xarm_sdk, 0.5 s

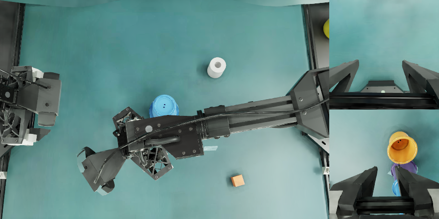R -75 44 130, 0 -1 -100, 82 58 0, 26. L -7 255 168, -1 -25 -97, -100 3 0, 65. Camera -133 4 790, 21 -1 -98, -1 -100 0
right.set_servo_cartesian([-75.2, 44.5, 129.8, -179.9, 0.5, 125.1])
right.set_gripper_position(335)
left.set_servo_cartesian([-6.6, 255.2, 168.2, -180.0, -14.2, -91.8])
left.set_gripper_position(842)

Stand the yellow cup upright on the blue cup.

right.set_servo_cartesian([-69.2, 48.9, 103.4, -180.0, 0.2, 125.2])
right.set_gripper_position(329)
left.set_servo_cartesian([-6.4, 255.4, 168.1, -179.9, -14.2, -91.8])
left.set_gripper_position(850)
